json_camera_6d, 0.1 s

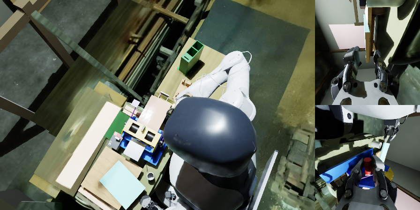R 80 214 1192, -22 90 36, -29 30 -91, 20. L -74 512 1162, -79 -56 26, 6 35 94, 37. Camera 1337, 0 -31 -95
{"right": {"position": [0.080, 0.214, 1.192], "rotation": [0.931, 0.307, -0.200, -0.292, 0.296, -0.909], "gripper": 0.020}, "left": {"position": [-0.074, 0.512, 1.162], "rotation": [0.615, -0.752, 0.236, 0.065, 0.347, 0.936], "gripper": 0.037}}

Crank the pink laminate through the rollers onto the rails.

{"right": {"position": [0.084, 0.213, 1.222], "rotation": [0.928, 0.310, -0.204, -0.300, 0.304, -0.904], "gripper": 0.012}, "left": {"position": [-0.075, 0.512, 1.161], "rotation": [0.612, -0.754, 0.238, 0.063, 0.346, 0.936], "gripper": 0.039}}
